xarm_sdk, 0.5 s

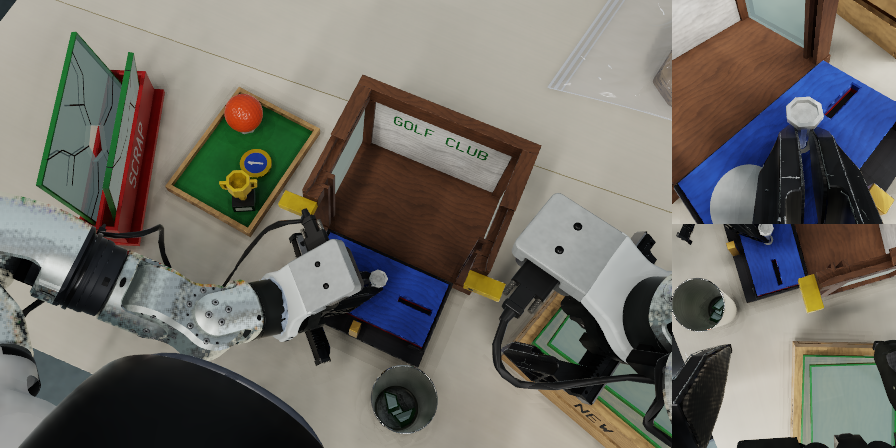R 278 -120 192, 10 41 -91, 97 -22 0, 82. L 273 18 49, 66 -59 -47, -68 -73 -3, 7. Camera 99 -34 681, 32 17 -93, 46 -89 0
right.set_servo_cartesian([278.4, -119.6, 192.0, 179.8, -25.0, 77.2])
right.set_gripper_position(841)
left.set_servo_cartesian([273.1, 18.3, 49.3, -176.4, -62.0, -46.0])
left.set_gripper_position(67)

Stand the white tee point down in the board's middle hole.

right.set_servo_cartesian([278.2, -119.6, 191.9, 179.9, -25.0, 77.1])
right.set_gripper_position(848)
left.set_servo_cartesian([274.0, 18.0, 45.1, -176.4, -62.1, -46.0])
left.set_gripper_position(0)
